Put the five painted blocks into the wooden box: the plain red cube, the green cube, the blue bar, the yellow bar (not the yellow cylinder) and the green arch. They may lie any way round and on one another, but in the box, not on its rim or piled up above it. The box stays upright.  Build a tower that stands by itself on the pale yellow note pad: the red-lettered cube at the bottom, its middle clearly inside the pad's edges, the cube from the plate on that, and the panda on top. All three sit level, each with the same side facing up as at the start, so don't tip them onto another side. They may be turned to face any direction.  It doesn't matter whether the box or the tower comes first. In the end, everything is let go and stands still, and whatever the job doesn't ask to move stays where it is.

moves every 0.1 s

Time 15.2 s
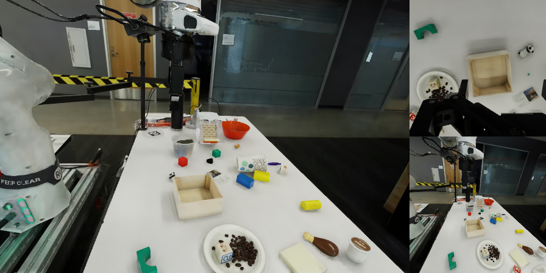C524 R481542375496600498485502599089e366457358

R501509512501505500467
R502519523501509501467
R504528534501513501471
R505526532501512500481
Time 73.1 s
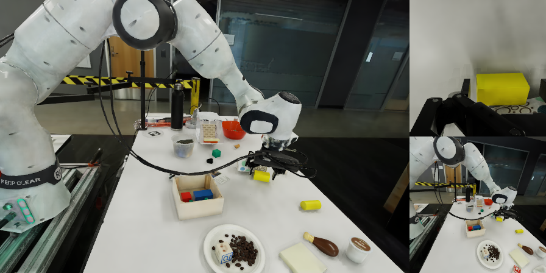C524 R564617416502597524402496521084e461495381

R502501499500500497500
R502501499499500497500
R502501499499500497500
R502501499499500497500
R502501499499500497500
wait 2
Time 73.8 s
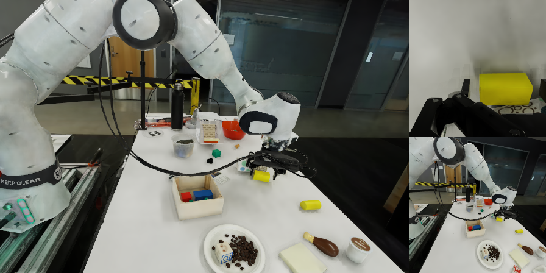C524 R565617416504597524402499522084e461495381

hold
R498499500
R499498500
R499498500
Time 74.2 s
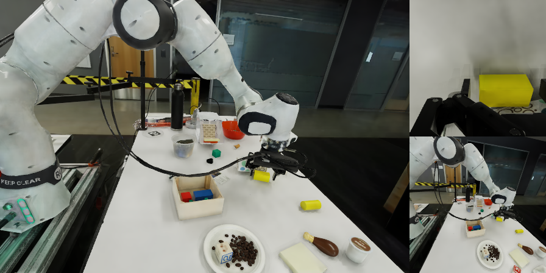C524 R565617416504597524402499521084e461495381

R499498499
R499498499
R499499498
R499499498
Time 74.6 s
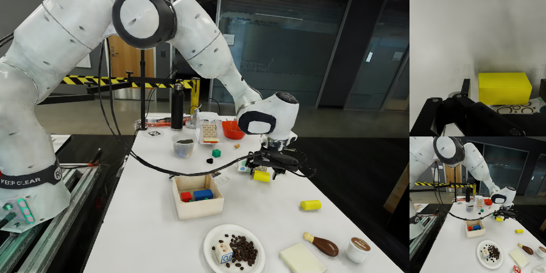C524 R565617417505597524402499521084e461495381

hold
hold
hold
hold
R500501499500501500460
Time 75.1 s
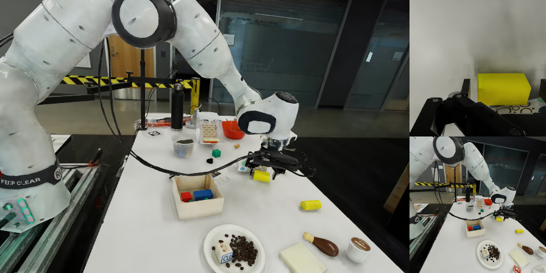C524 R565617416504597524402499521082e461494381

R500501499500501500460
R500501500500501500460
R501500500500501500460
R501500501500501500460
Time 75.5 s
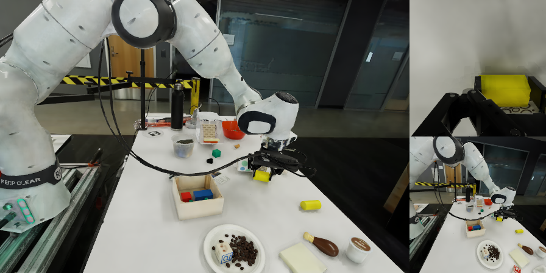C524 R565617416504597524402499521060e461494381

R501500501500501500460
R501500501500501500460
R501500501500501500460
R499498493
R497495484
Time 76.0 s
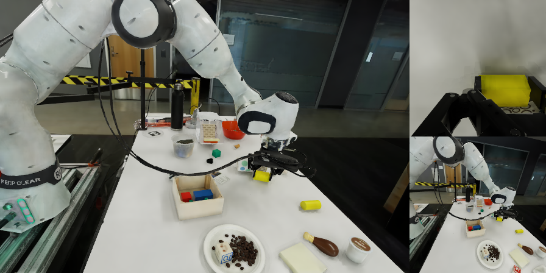C524 R565617415505597523402499522060e460494381

R494484480
R491473480
R489463482
R487458483
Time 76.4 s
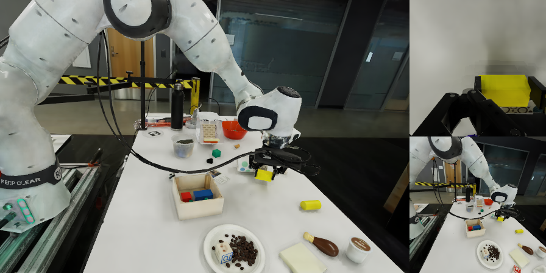C524 R564610410507597523403501524060e458489379

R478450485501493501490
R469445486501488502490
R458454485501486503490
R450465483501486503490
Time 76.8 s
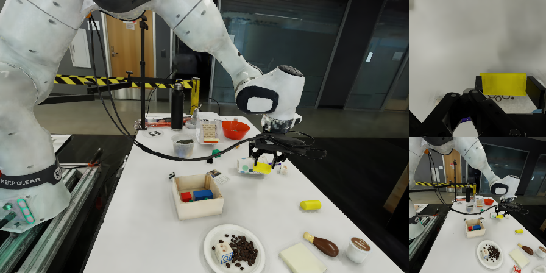C524 R559596406506597523402501518053e450479376

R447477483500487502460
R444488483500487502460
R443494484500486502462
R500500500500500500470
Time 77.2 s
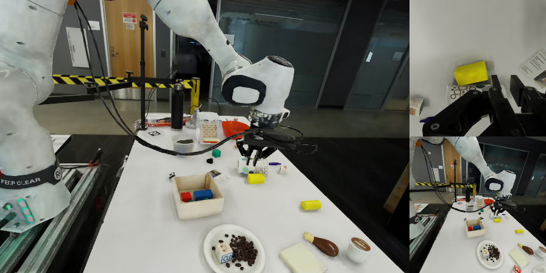C524 R546593402502597523400499509020e442471373

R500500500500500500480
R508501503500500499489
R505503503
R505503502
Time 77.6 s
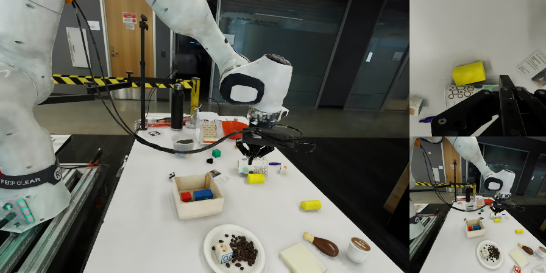C524 R545592401502597522400500509000e441470373

R505503502
R505503502
R517511506502494500540
R528517509504489501540
R536522511505486501540
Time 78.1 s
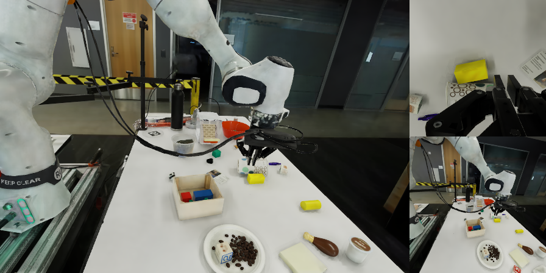C524 R547593402502597523400500506013e443471372

R533520509504488501540
R528520509505488502540
R522517510505488502540
R518514511505488502539
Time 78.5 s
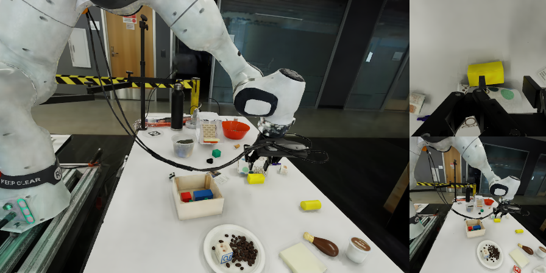C524 R555600404499597526400501496055e451479372

R516512510505490502529
R513509509505491502520
R512508508504492502511
R510507508504492502500
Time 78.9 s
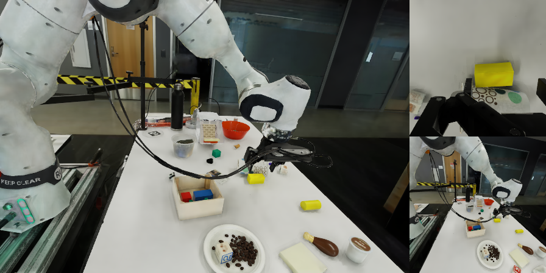C524 R558603406498596528401501490080e455484372

R510506508504492502500
R509506507504493502500
R508505506504494502500
R506503504503495502500
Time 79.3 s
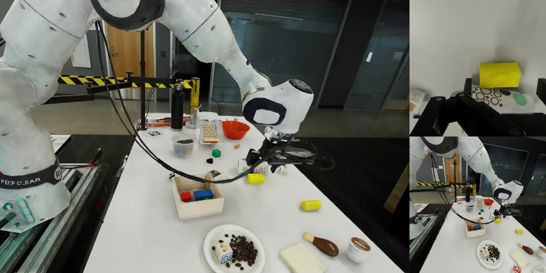C524 R559605407497596529401501486080e457486372

R504501503503495502500
R502500503503496502500
R502499503503496502500
R501499503503496502500
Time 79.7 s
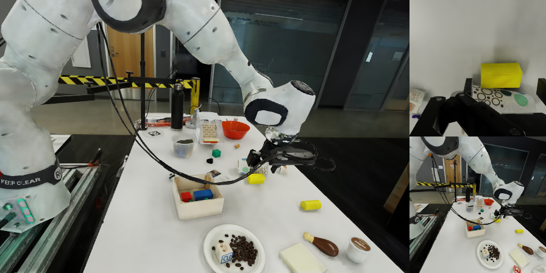C524 R560606407496596529401500485080e458487372

R502499502502497501500
R502500502
R501501502
R500501503
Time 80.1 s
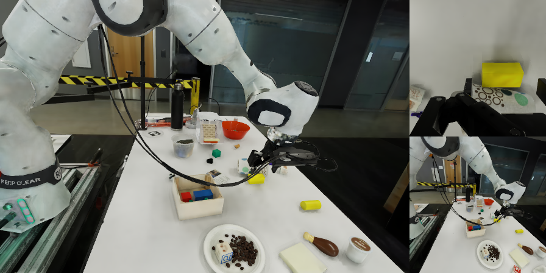C524 R561606408494595530402500482080e459488371

R499500502
hold
hold
hold
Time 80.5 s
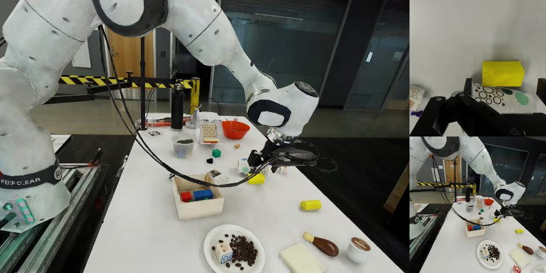C524 R561606408494595531402500482080e459489371

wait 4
R498511502
R497521505
R497524506
R499528507
R502527508
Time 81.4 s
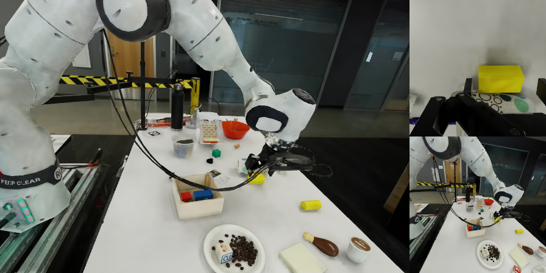C524 R559611409492595531402498482080e460491371

R504524508
R505520508
R506517507
R507515507
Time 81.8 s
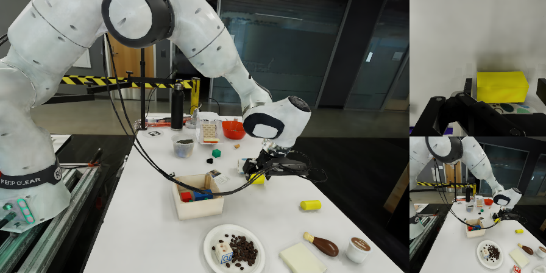C524 R558616411492595531402497482080e462493372

R508512506
R506508504
R503504503
R501502502
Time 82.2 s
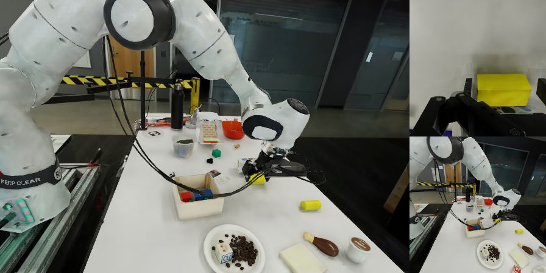C524 R558617411492595531402498482080e462494372

R501502502
R501502501
R501502501
R501502501
R500502501
R499501501
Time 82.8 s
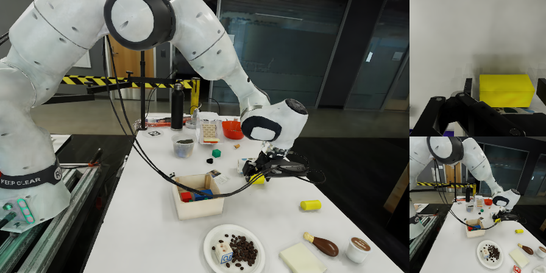C524 R559618411494595531402499482080e462494373

hold
hold
R499498499
R499498499
R499498499
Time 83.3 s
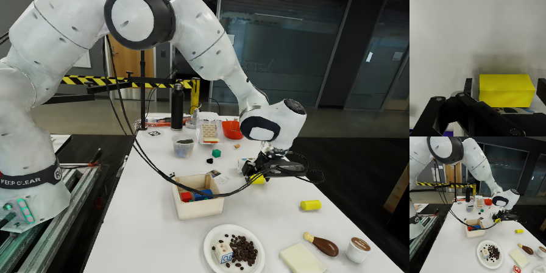C524 R558618412494595531402500482080e462494373

hold
hold
hold
hold
hold
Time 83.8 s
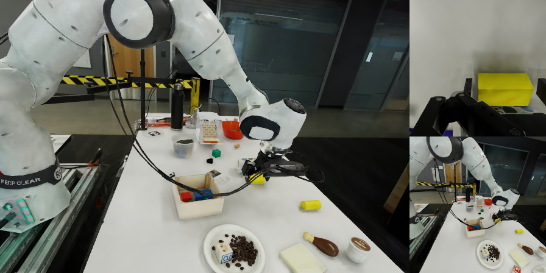C524 R558618412494595531402500482080e462494373

R500501499500500501460
R500501499500500501460
R500501499500500501460
R500500499500500501460
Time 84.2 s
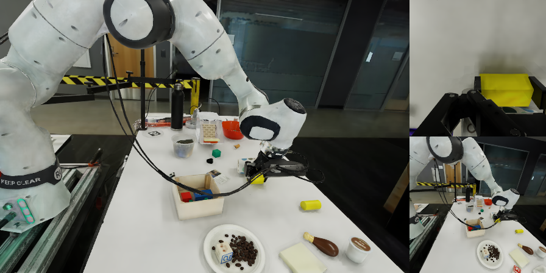C524 R558618412494595531402500482060e462493373

R500501500500500501460
R500501500500500501460
R499500496500500501460
R498499493
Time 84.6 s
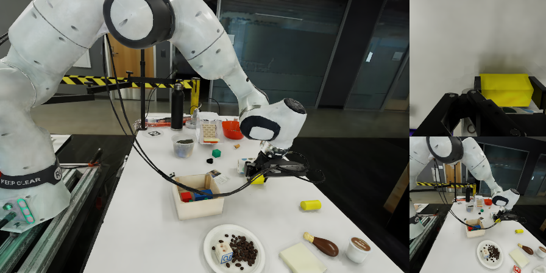C524 R558618411494595531402500482060e462493373

R498498492
R497498491
R496497490
R495496489
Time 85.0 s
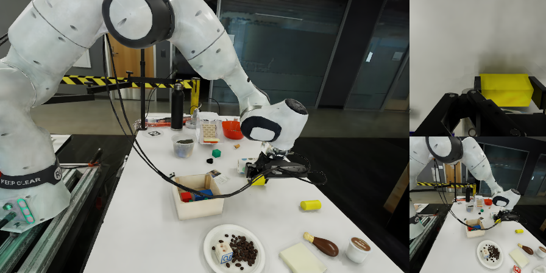C524 R559618409495595530401500483060e462493372

R494496488
R494495490
R494496493
R495496497
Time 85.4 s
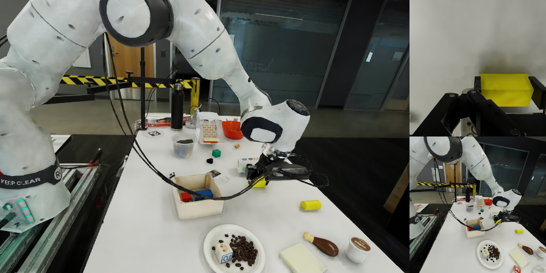C524 R558618407495595530401500483060e462493371

R495496499
R495496499
R495496499
R496496499
R498497500
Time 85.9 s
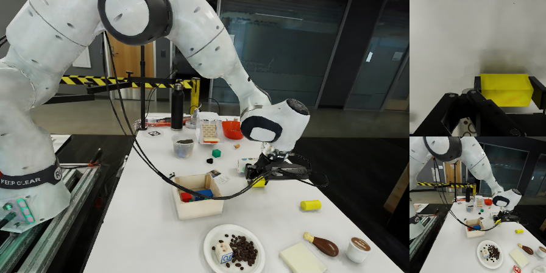C524 R557617406494595530402499483060e461492371

R499498500
hold
hold
hold
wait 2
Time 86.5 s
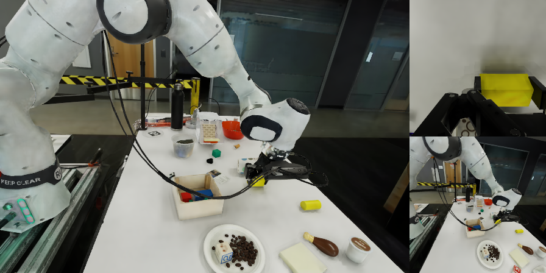C524 R557617406493595530402499482060e461492371

hold
hold
hold
R496478495
R490456490
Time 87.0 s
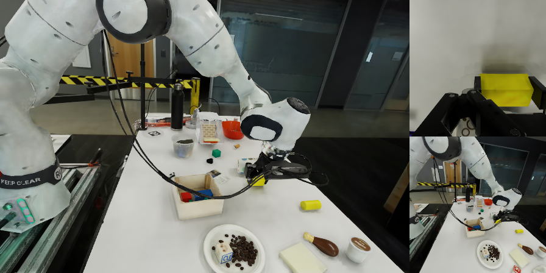C524 R557616406494595531402499482060e461491370

R481437487500499500490
R473426486499498500490
R461440485499497500490
R452459485499497500490
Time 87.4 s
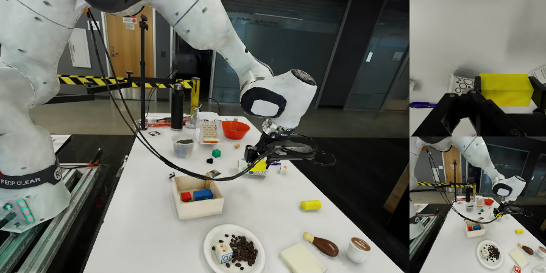C524 R552596403494595532402500481060e451479368

R446477484499497500490
R457491487
R459496487
R460498487499499498490
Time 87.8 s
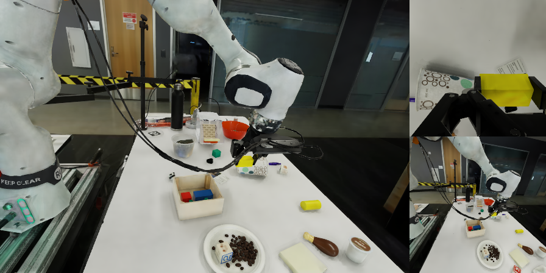C524 R538592399490595531403497478060e442470366

R457499486
R468498489500499497490
R467497488500499497490
R465496487500499496490
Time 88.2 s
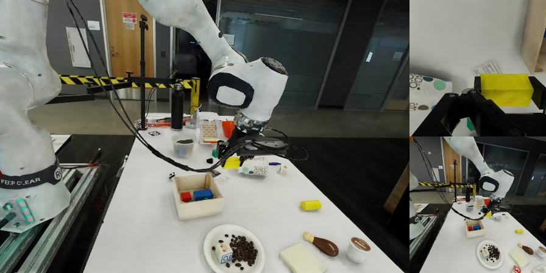C524 R526593395488595530403496475060e435465366

R461497485500499496490
R470497488499500496490
R468497488499500496490
R467497488499500496490
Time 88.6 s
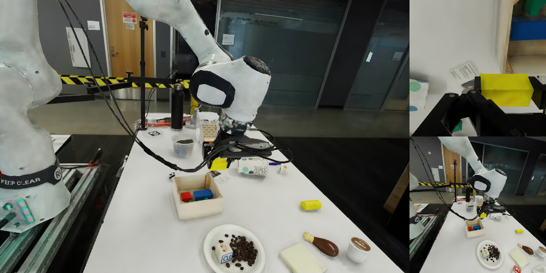C524 R515593392488595530404496473060e427461365

R465498487500500496490
R471498488500500496490
R478503490500500496490
R485507492499500496490
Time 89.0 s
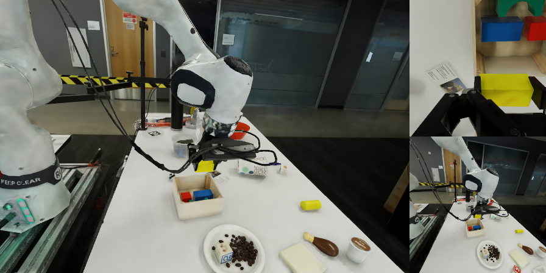C524 R505594389487594530404496472060e420458365

R490510493499500496490
R493510495499500496490
R496508496500500496490
R499506496500501496490
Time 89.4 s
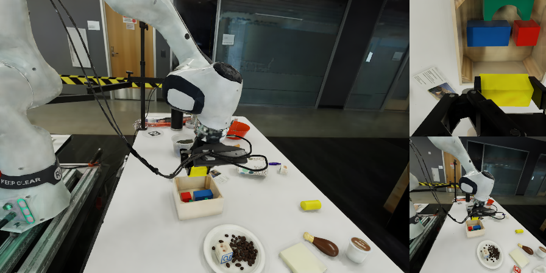C524 R500597387487595530405496471060e419457365

R501504496500501496490
R502503496499501496490
R502503497499501496490
R502502497499501496490
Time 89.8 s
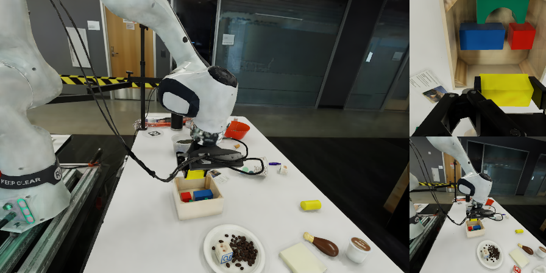C524 R498600387487595530405497470060e419457365

R504501498500501497490
R506499499500501497490
R508498499500501496490
R509497499499501496490
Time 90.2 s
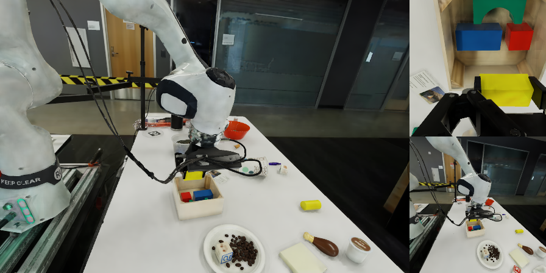C524 R497600386487594530405497470060e419457365

R509497499499501496490
R509497499499501497490
R507498499
R504498500
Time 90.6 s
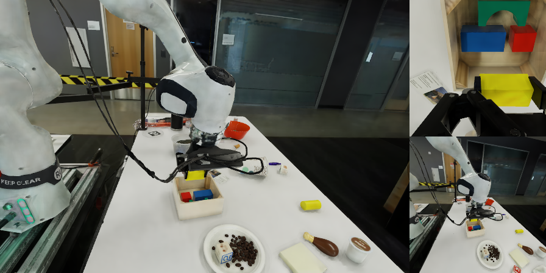C524 R498600386490595530405499470060e419457365

R503499500
hold
hold
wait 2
R501514502
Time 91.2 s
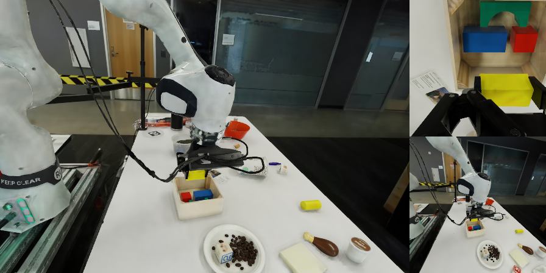C524 R499599386490595530404499471060e419457365

R502525503
R502530503
R501534503
R501533503
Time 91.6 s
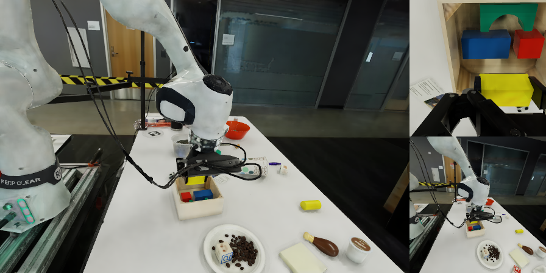C524 R499605386491595529404499472060e423459365

R502529504
R503525504
R504520504
R504518504
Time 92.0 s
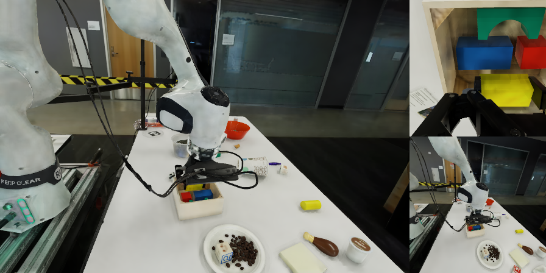C524 R498611387490595529404499472060e427461365

R505516504
R505514504
R503510503
R501506503
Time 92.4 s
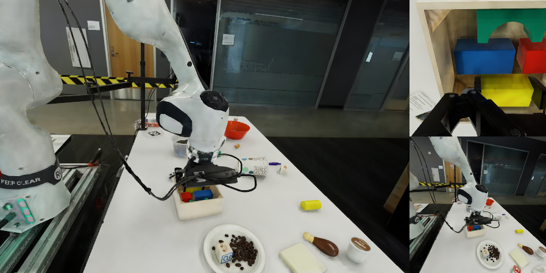C524 R498614387490595529404499472060e429462365

R501504502
R502504502
R502504502
R502504502
R502504502
R502504502
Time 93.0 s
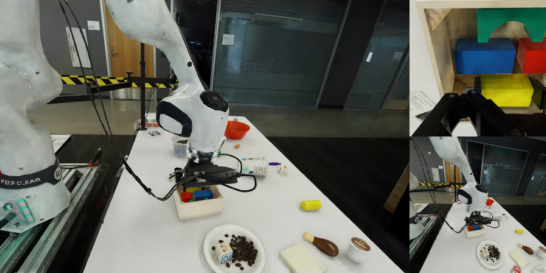C524 R498614387490595529404499472060e429462365

R502504502
R502504501
R502503501
R502502500
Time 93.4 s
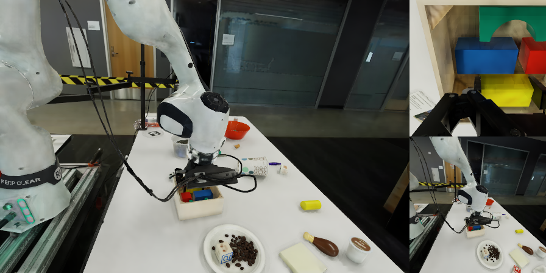C524 R498614388490595530404499471060e430462365

hold
hold
hold
hold
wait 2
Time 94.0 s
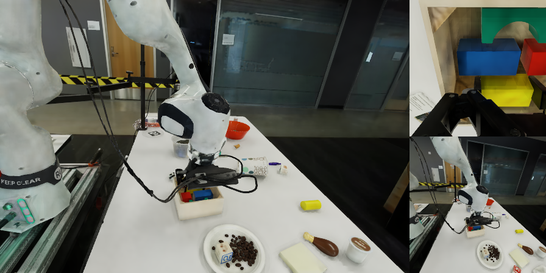C524 R498615388490595530404499471060e431463365

hold
R499499500500500499514
R499499500500500499512
R499499500500500500512
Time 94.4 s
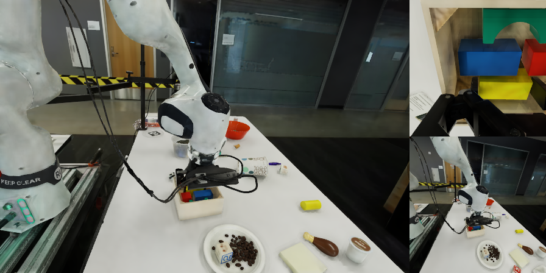C524 R499615388490595530404500471067e431463365

R498499500500500500505
R496475499
R494450499
R495431506
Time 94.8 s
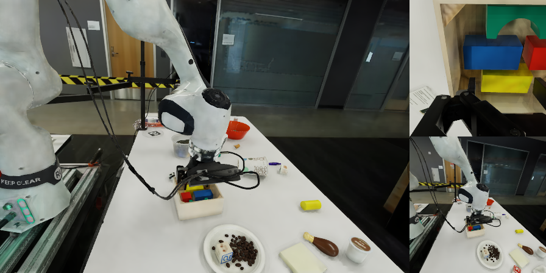C524 R500612388491595530404501470072e429462365

R496420513498499500500
R498434525496499501490
R501453533496500501490
R504471539496500502494
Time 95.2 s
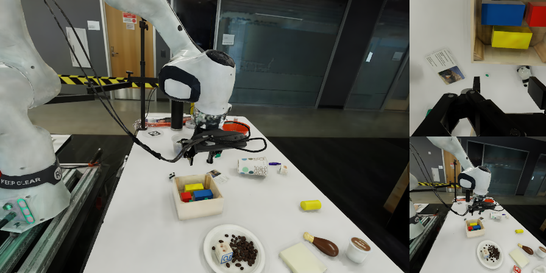C524 R502591396494595529405504468062e414456367

R502487528496500503500
R506496528496500504500
R509500530496501504500
R514501537497500504500
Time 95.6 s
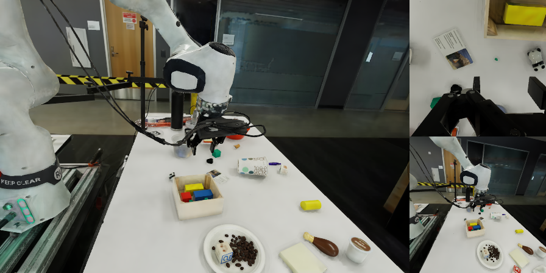C524 R504588406494596527406504467062e414456369

R512503530497501504500
R514504532497500503500
R516504533496501503500
R518503539496501502500
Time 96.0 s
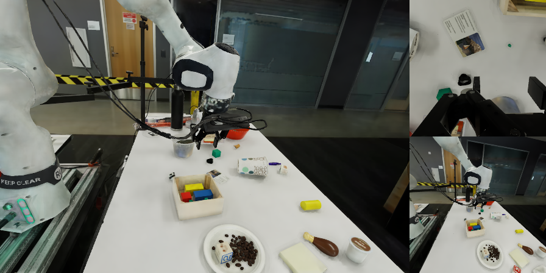C524 R507588415493596526406503466062e418457370

R515503531497501502500
R516504533497501502500
R518504534496501502500
R521504539496501502500
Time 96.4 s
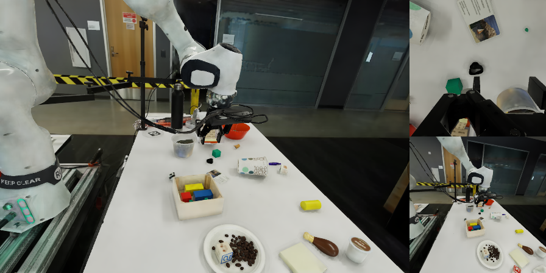C524 R511587427494597524406502465062e423460373

R516504531497501502500
R516505533497501502500
R517505534496501502500
R520504539496501502500
